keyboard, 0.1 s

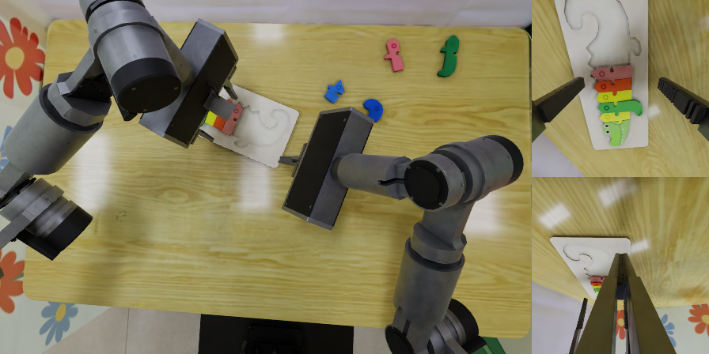R 0 561 65, -43 89 17, -37 0 -93, 0. L -117 556 147, 10 99 -5, -50 1 -87, 84. Camera 626, -6 100 6, 100 6 0

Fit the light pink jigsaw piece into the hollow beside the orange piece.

esc
